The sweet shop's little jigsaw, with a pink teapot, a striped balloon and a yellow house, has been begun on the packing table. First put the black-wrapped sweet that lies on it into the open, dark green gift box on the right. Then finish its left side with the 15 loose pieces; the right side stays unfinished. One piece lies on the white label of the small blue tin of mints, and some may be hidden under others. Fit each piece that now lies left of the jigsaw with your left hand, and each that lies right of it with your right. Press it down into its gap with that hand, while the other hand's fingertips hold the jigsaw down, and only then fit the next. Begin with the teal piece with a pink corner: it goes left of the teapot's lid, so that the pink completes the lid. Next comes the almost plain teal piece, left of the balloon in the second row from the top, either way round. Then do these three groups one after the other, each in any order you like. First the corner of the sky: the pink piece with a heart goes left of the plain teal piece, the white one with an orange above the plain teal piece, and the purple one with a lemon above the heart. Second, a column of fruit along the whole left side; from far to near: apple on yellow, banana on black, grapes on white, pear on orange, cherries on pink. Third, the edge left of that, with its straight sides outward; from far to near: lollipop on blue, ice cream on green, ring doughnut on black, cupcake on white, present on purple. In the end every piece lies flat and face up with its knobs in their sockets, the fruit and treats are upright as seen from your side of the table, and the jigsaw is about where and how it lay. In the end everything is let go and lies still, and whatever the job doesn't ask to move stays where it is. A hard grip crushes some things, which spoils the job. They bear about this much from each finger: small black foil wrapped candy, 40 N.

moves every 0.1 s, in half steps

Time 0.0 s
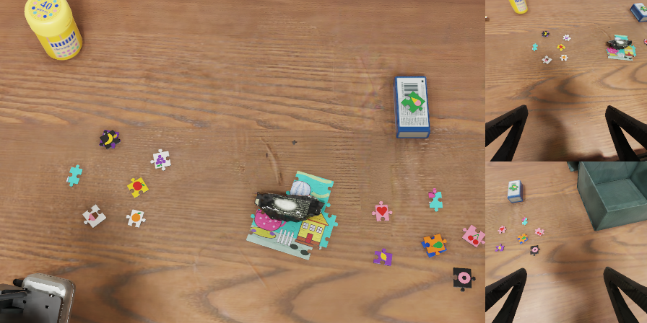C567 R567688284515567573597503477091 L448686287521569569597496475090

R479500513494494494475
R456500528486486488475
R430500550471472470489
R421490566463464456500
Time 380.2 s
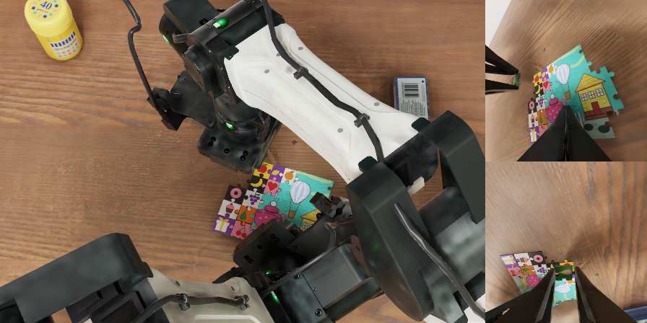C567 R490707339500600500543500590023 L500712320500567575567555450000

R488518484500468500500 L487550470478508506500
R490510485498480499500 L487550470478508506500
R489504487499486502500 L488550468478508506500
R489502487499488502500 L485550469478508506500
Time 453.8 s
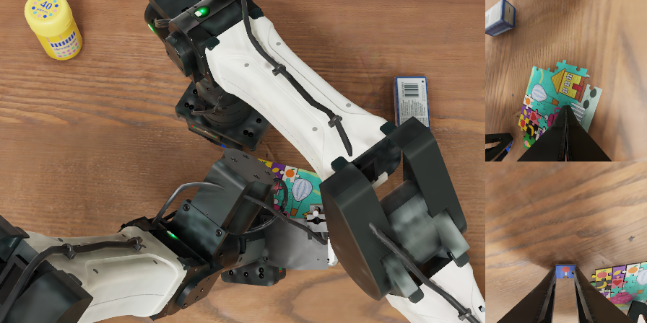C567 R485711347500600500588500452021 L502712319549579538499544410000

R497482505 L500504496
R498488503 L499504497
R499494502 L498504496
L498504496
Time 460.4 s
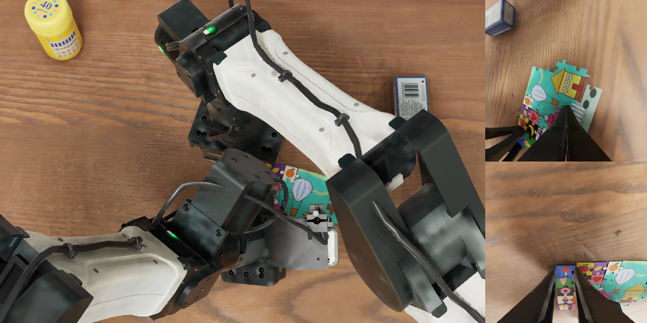C567 R489712340503600497595497470021 L502712319549579538499543410000

L467548470487498515500
L467548470487498515500
L467548470487498515500
L467548470487498515500
L467548470487498515500
L467548470487498515500
L467548470487498515500
L467548470487498515500
R501498503 L467548470487498515500
L467548470487498515500
R500498504 L467548470487498515500
R500498504 L467548470487498515500
R500498504 L467548470487498515500
R500498504 L467548470487498515500
R500498504 L467548470487498515500
R498498503 L467548470487498515500
R498498503 L467548470487498515500
R498498503 L467548470487498515500
R498498503 L467548470487498515500
R498498503 L467548470487498515500
R498498503 L467548470487498515500
R498498503 L467548470487498515500
R498498503 L467548470487498515500
R498498503 L467548470487498515500
R498498503 L467548470487498515500
R498498503 L467548470487498515500
L467548470487498515500
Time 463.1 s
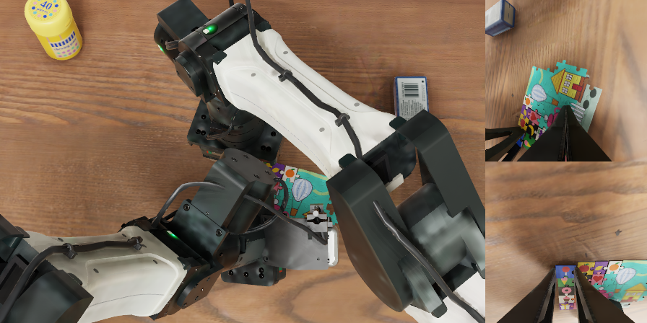C567 R489712340502600498595497470021 L502712319549579538499543410000

L467548470487498515500
L467548470487498515500
L467548470487498515500
L467548470487498515500
R503502499 L467548470487498515500
R507500499499500497500 L467548470487498515500
R505500498 L467548470487498515500
L467548470487498515500
L467548470487498515500
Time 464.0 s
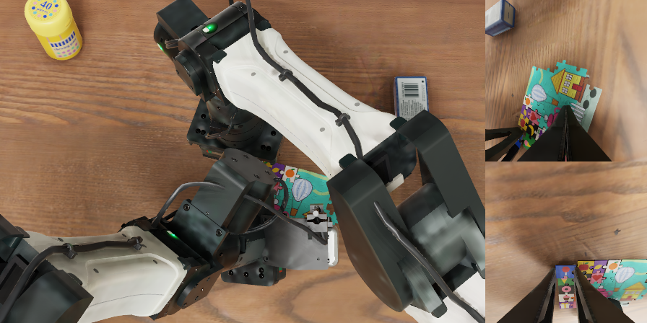C567 R489711340502600497595497470021 L502712319549579538499543410000

L467548470487498515500
R504502500 L468548471487498515500
L467548470487498515500
L466548471487498515500
L466548471487498515500
R502502501 L467548470487498515500
R501502503 L467548470487498515500
L467548470487498515500
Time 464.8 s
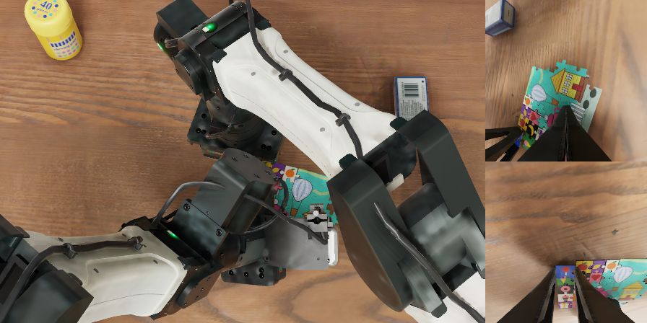C567 R489711341503600498595497470021 L502712319549579537499543410000

R501504503 L467548470487498515500
R502506501 L467548470487498515500
R500506500 L468548471487498515500
R500506500 L467548470487498515500
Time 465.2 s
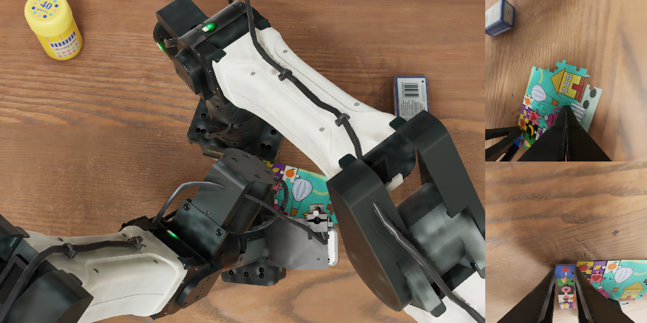C567 R489712341503600498595496470021 L502712319549579537499543410000

L466548471487498515500
L466548471487498515500
L467548470487498515500
L467548470487498515500
R500498500502500501514 L467548470487498515500
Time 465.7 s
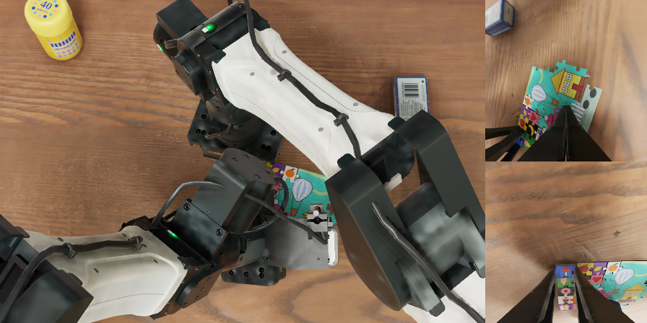C567 R489712341503600497595496470023 L502712319549579537499543410000

R500498500502500501512 L467548470487498515500
R503498499500500500507 L466548471487498515500
L467548470487498515500
L467548470487498515500
L467548470487498515500
R500490500502500501500 L467548470487498515500
R499482502503502502500 L466548471487498515500
R499478502 L467548470487498515500
R498474503505500503500 L467548470487498515500
R495472513510500506500 L467548470487498515500
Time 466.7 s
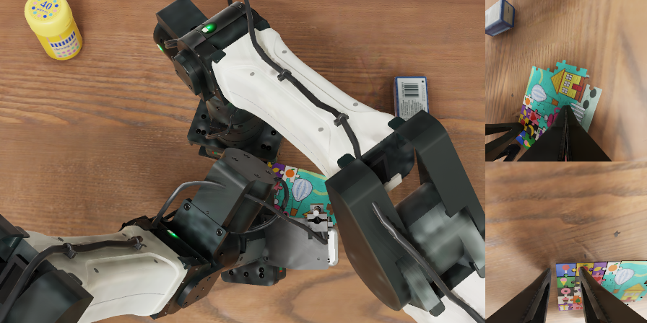C567 R489712341503600498595496470033 L502712319548579537499543410000

R491472520515500506500 L467548470488498514500
R493470517513500505500 L467548470487498515500
R497472510509500505500 L467548470487498515500
R498472503505500503500 L466548471487498515500
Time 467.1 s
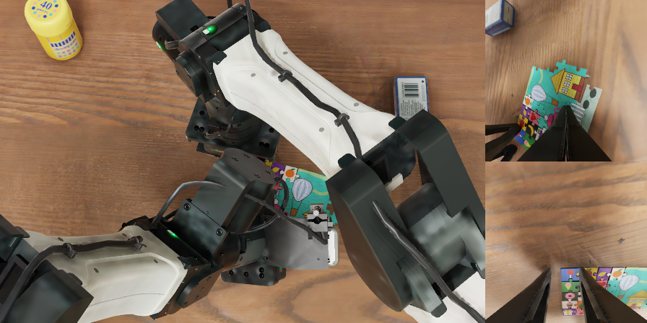C567 R488712343502600501595499470033 L502712319549579537499543410000

R498470503505500503500 L467548470487498515500
R498472503505500503500 L467548470487498515500
R498472503505500503500 L466548471488498514500
R498474503 L467548470488498514500
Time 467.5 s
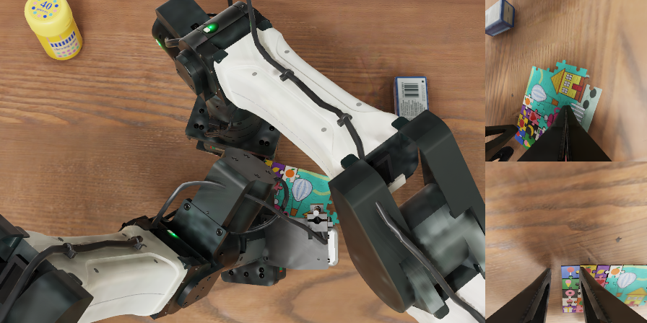C567 R488710343501600503595500470033 L502712319548579537499543410000

R498482503 L467548470487498515500
R500492500 L467548470487498515500
L467548470487498515500
L467548470487498515500
L466548471488498514500
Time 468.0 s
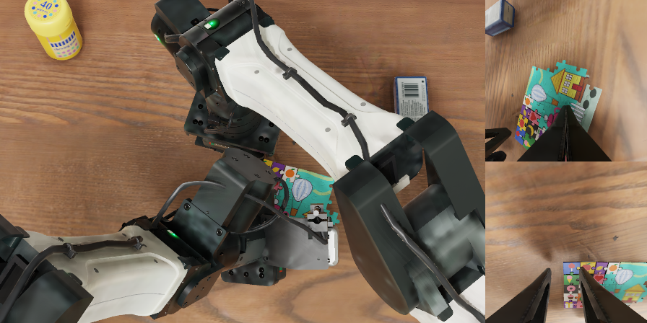C567 R488709343500600504595501470033 L502712319548579537499543410000

R500504496499500502467 L467548470487498515500
R499506493499500502467 L467548470487498515500
R498510495497500501490 L466548471487498515500
R498512496 L467548470487498515500
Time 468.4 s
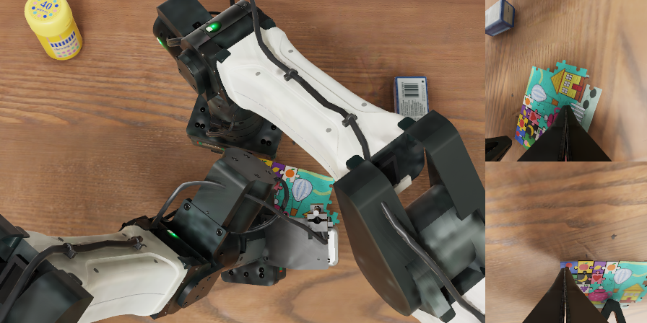C567 R489709343501600503595500470000 L502712319548579537499543410000

R498514496 L467548470487498515500
R498520495496500500500 L467548470487498515500
R499522493494500499500 L466548471487498515500
R498524495494500499500 L467548470488498514500
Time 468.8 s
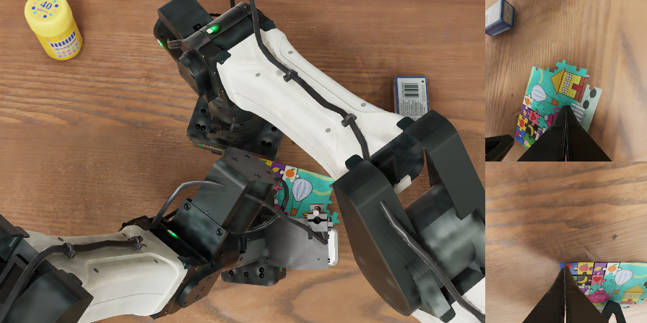C567 R489710342501600503595500470000 L502712319548579537499543410000

R498526495494500499500 L467548470488498514500
R498530495494500499500 L467548470487498515500
R498532495494500499500 L467548470487498515500
R498534495492500498500 L467548470488498514500
R505552482487500495500 L466548471488498514500
R511570476483500493500 L467548470487498515500
R519596462477500487500 L467548470487498515500
R530622448469500482500 L466548471488498514500
R526608455472500484500 L466548471488498514500
R521602459476500486500 L467548470487498515500
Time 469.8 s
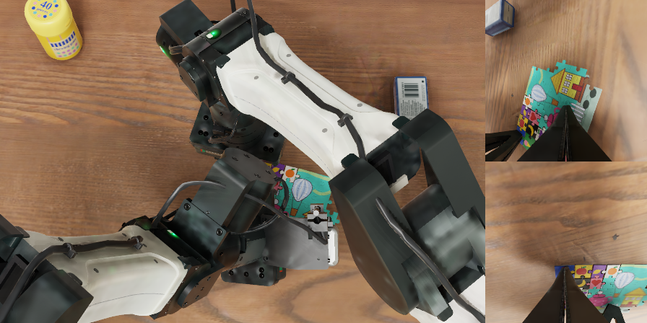C567 R490712341503600501595498470000 L502712319548579537499543410000

R521602459476500486500 L467548470487498515500
R521602459476500486500 L467548470487498515500
R521602459476500486500 L467548470488498514500
R521602459476500486500 L467548470488498514500
R522602457476500486500 L467548470487498515500
R522602457476500486500 L467548470487498515500
R518552480488500489500 L467548470487498515500
R512500502502500492500 L467548470488498514500
R515498506505500491500 L466548471488498514500
R517496507506500490500 L467548470487498515500
R513494505504500493500 L467548470487498515500
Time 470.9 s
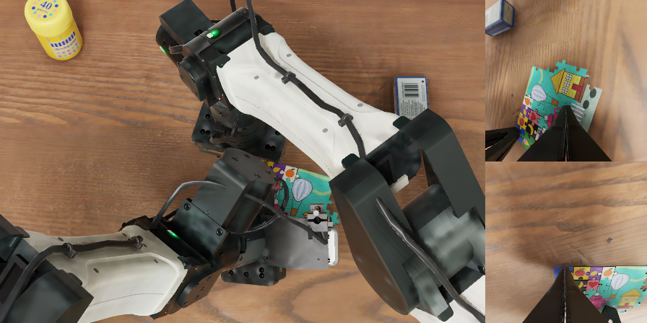C567 R491712342505600503595496470000 L502712319548579537499543410000

R508492502 L467548470487498515500
R503492502 L466548471487498515500
R501492503503500499500 L467548470488498514500
R498490503 L467548470488498514500
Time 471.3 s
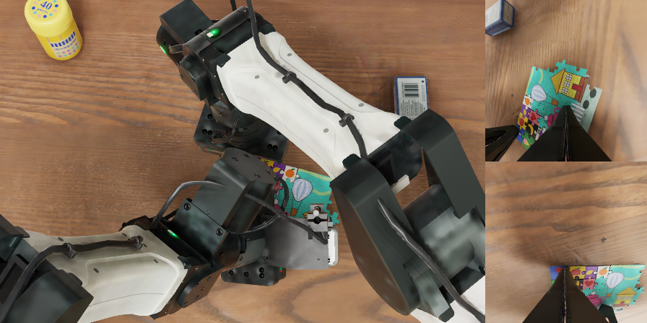C567 R492711342507600504595494470000 L502712319548579537499543410000

R497486505 L467548470487498515500
R498488503 L467548470487498515500
R497490505503500502500 L466548471487498515500
R495486504 L467548470488498514500
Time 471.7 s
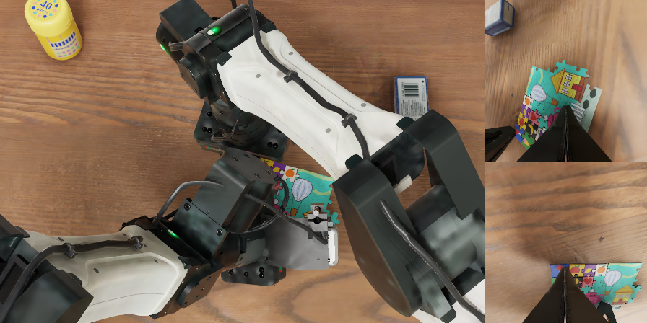C567 R492710342507600504595495470000 L502712319548579537499543410000

R495482504 L467548470488498514500
R484484496501500510500 L467548470487498515500
R472486489500500516500 L467548470487498515500
R473490487497500514500 L467548470488498514500
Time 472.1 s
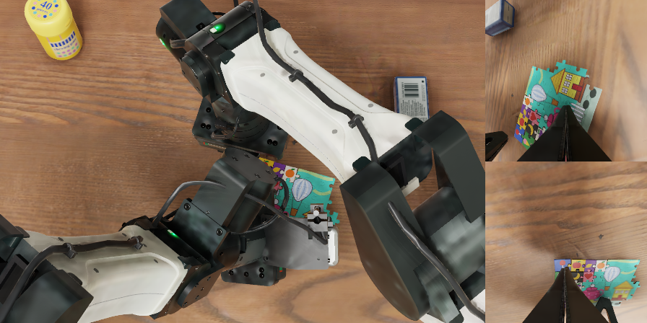C567 R491707342503600506595499470000 L502712319548579537499543410000

R481494489497500510500 L467548470488498514500
R486502492496502507500 L467548470487498515500
R490502494 L467548470487498515500
R490502494 L467548470488498514500
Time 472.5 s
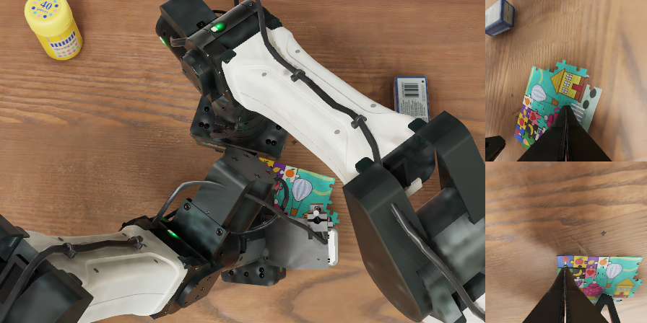C567 R490707342501600505595500470000 L502712319548579537499543410000

R490502494 L467548470488498514500
R493502496 L467548470487498515500
R495502497 L467548470487498515500
R495502497 L466548471488498514500
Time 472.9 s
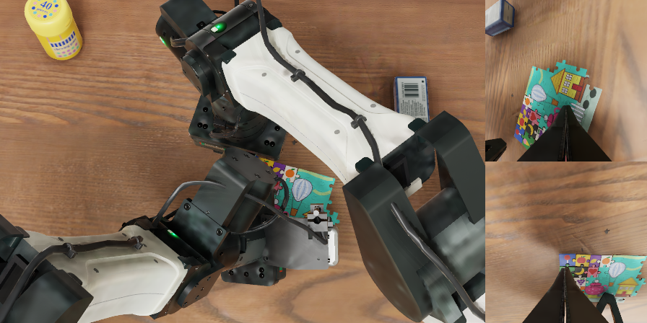C567 R489707341500600504595502469000 L502712319548579537499543410000

L467548470488498514500
L467548470487498515500
L467548470487498515500
R508476498501494498540 L489506491498498503500
